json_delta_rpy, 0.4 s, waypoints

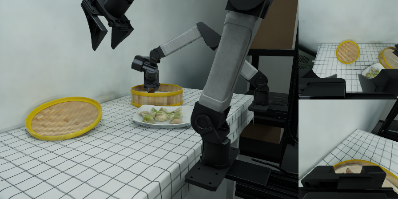R 523 -222 40, 48 -69 -54, -82 -57 -1, 24. L 333 303 290, 75 -2 -66, -1 -100 2, 72. Camera -154 813 303, 54 -81 -24, -83 -55 -1

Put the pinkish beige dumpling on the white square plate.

{"right": {"position": {"x": -40.5, "y": 28.1, "z": 78.5}, "rotation": {"roll": 0.6, "pitch": -5.1, "yaw": 0.3}, "grip": 0.10}, "left": {"position": {"x": -0.1, "y": 0.0, "z": -0.3}, "rotation": {"roll": 0.0, "pitch": 0.1, "yaw": 0.0}}}
